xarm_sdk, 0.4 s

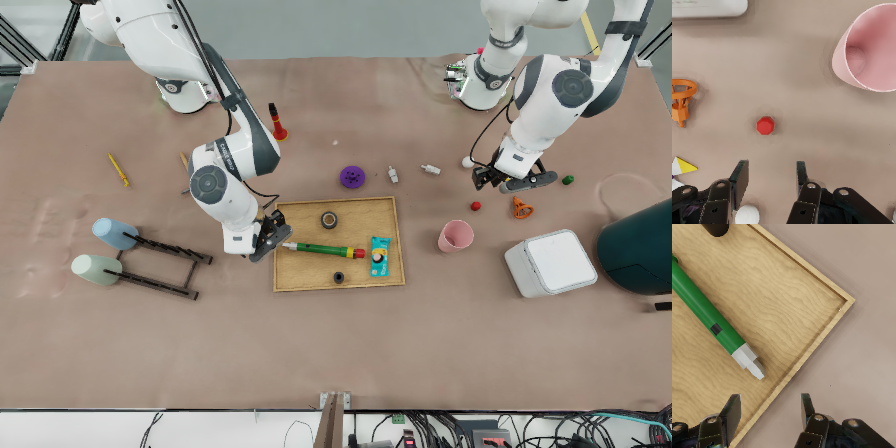R 569 -172 86, -1 10 -99, 69 -72 -8, 51. L 427 425 146, 1 0 -100, 24 -97 1, 40. Camera 829 28 933, -34 -2 -94, 0 100 -2
right.set_servo_cartesian([569.4, -171.9, 86.2, -175.3, -3.7, 43.1])
right.set_gripper_position(506)
left.set_servo_cartesian([427.0, 425.0, 145.8, 179.7, -0.5, 13.8])
left.set_gripper_position(405)

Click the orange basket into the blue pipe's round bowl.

right.set_servo_cartesian([540.4, -222.3, 92.5, -175.7, 1.0, 33.3])
right.set_gripper_position(499)
left.set_servo_cartesian([434.8, 489.1, 124.5, 179.9, 5.5, 10.8])
left.set_gripper_position(400)
